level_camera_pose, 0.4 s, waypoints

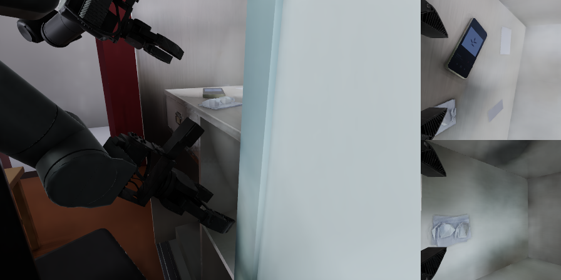R 29 320 415, 69 64 33, 42 2 -91, 97. L -96 8 742, 79 50 35, 46 -13 -88, 96. Camera 483, 0 34 94, 100 0 0
R507580354569564533542502409097 L476502435579550535546487412096

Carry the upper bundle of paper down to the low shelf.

R492555369562574526540499408096 L447501453581544539545497411096
